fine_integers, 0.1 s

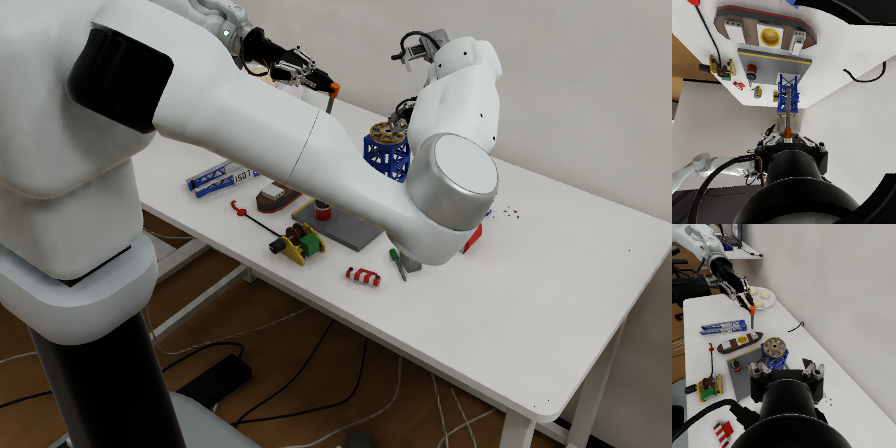R 609 -180 202, 44 53 -72, 83 -54 11, 82. L 597 3 228, 16 -95 -26, 99 17 0, 17. Camera -436 -816 919, 62 49 -61, 62 -79 0
60930,-18029,20228,-23384,-13320,-10187,8232,59694,262,22789,12564,14867,-9669,1691

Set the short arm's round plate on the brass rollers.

58544,-22165,16857,-25216,-9744,-11743,8324,59696,261,22796,12545,14873,-9688,0
